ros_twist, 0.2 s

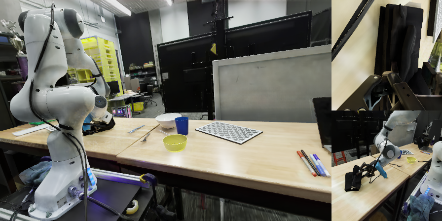R 455 318 68, 46 71 -53, 29 45 84, 42. Camera -385 -563 358, 91 36 -22, 34 -93 -12

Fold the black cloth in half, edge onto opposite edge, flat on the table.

twist: {linear: {x: -0.008, y: -0.012, z: -0.014}, angular: {x: 0.00, y: 0.00, z: 0.00}}
gripper: {position: 0.026}
